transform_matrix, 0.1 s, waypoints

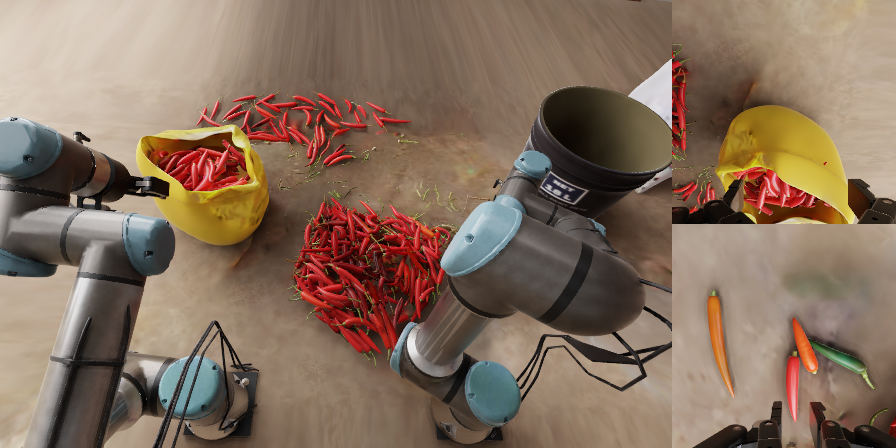R 452 -426 97, 1 0 -100, -63 77 0, 26. L 321 417 422, 48 0 -88, 0 100 0, 87. Camera -157 36 1031, 56 -2 -83, 1 -100 3
right matrix: -0.773 -0.634 0.005 0.452 -0.634 0.773 0.001 -0.426 -0.005 -0.003 -1.000 0.097; gripper: 0.026
left matrix: -0.878 -0.004 0.478 0.321 -0.004 1.000 0.002 0.417 -0.478 -0.001 -0.878 0.422; gripper: 0.087

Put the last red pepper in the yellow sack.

right matrix: -0.775 -0.632 0.001 0.451 -0.632 0.775 0.008 -0.426 -0.006 0.005 -1.000 0.065; gripper: 0.025
left matrix: -0.878 -0.005 0.478 0.320 -0.004 1.000 0.002 0.417 -0.478 -0.001 -0.878 0.421
